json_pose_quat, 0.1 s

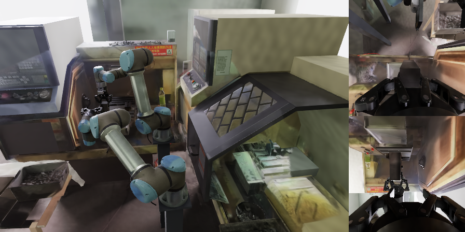R -508 499 514, 1 100 0, -100 1 0, 88. L -448 619 465, 0 -1 -100, -100 0 0, 52. Camera -108 -1063 1223, 13 88 -47, 99 -14 0
{"right": {"position": [-0.508, 0.499, 0.514], "rotation": [0.501, -0.498, 0.502, 0.499], "gripper": 0.088}, "left": {"position": [-0.448, 0.619, 0.465], "rotation": [0.002, 0.706, -0.708, 0.005], "gripper": 0.052}}

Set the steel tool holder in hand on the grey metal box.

{"left": {"position": [-0.441, 0.627, 0.455], "rotation": [0.001, 0.706, -0.708, 0.002], "gripper": 0.012}}
